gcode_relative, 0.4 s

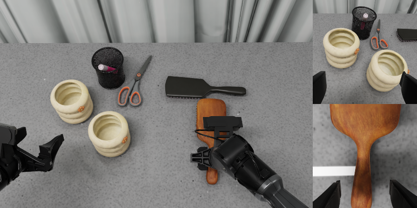R 274 -151 57, 25 2 -97, 1 -100 -2, 55. L 267 249 221, 79 -31 -53, -28 -95 14, 82. Camera -1 -4 861, 48 1 -88, 0 -100 -1

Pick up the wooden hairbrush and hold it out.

T1 G91 G1 X0.0 Y0.4 Z-1.2 A-0.1 B0.0 C0.1 S55.5
T2 G91 G1 X0.0 Y0.0 Z0.0 A0.0 B0.0 C0.0 S80.5
